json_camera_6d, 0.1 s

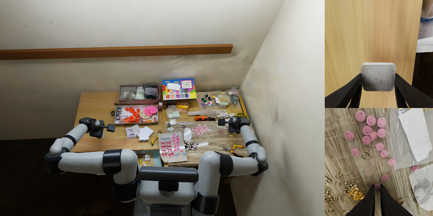R 466 158 1327, -1 54 84, 21 -82 53, 7. L -392 166 1234, -2 56 83, -3 83 -56, 41. Camera 1202, 1 -55 -84
{"right": {"position": [0.466, 0.158, 1.327], "rotation": [-0.978, -0.182, 0.105, 0.210, -0.821, 0.531], "gripper": 0.007}, "left": {"position": [-0.392, 0.166, 1.234], "rotation": [0.999, 0.035, -0.003, -0.031, 0.831, -0.556], "gripper": 0.041}}

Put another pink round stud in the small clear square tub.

{"right": {"position": [0.464, 0.160, 1.328], "rotation": [-0.976, -0.187, 0.108, 0.216, -0.820, 0.531], "gripper": 0.000}, "left": {"position": [-0.392, 0.166, 1.234], "rotation": [0.999, 0.035, -0.003, -0.031, 0.831, -0.556], "gripper": 0.035}}
